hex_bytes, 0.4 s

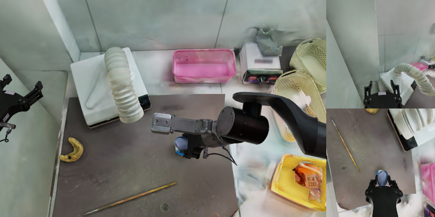R 63 728 246, -35 92 18, 15 -13 98, 39. L -324 558 332, 22 27 94, 97 2 -23, 71. Camera 790, 0 90 43, 100 0 0

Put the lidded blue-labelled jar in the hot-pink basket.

7C57C583A800800800FFF800800800800800800000
